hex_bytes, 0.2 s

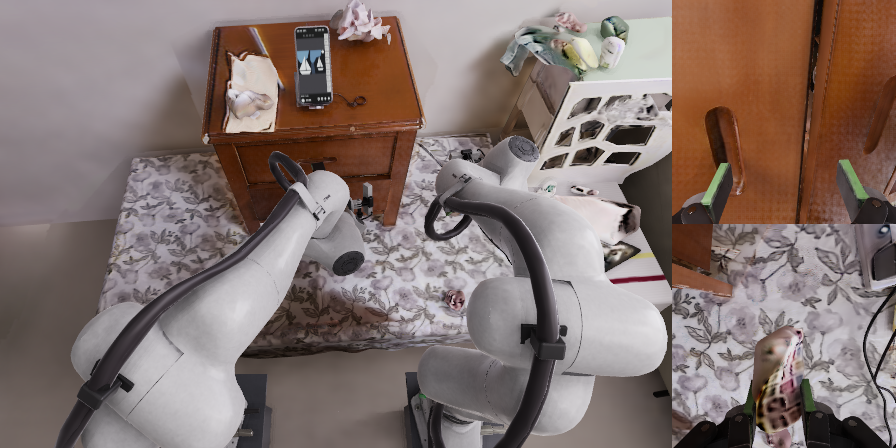R 322 978 585, -15 97 17, 96 11 24, 38. L -59 877 619, -22 41 88, 8 91 -40, 91. Camera 1187, -1 87 48, 100 1 0

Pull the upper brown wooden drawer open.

7577EC6CB7B1805825FEB8007FC831800800800000
